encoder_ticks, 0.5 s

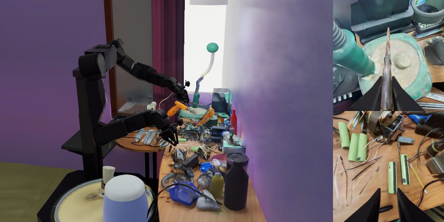R joints -11 13 11 -100 -5 -29 76, 450 -271 61, 55 -17 -82, -30 -96 0, 25. L joints 30 -52 -49 102 51 19 -43, 487 287 113, 69 -15 -71, -32 -94 -11, 15. Camera 570 -1825 810, -10 93 -34, 99 11 0
1928,2200,2169,908,1989,1719,2910,25,2387,1454,1494,3203,2626,2270,1558,15

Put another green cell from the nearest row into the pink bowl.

1928,2207,2167,916,1985,1719,2913,25,2381,1454,1495,3196,2631,2265,1561,0
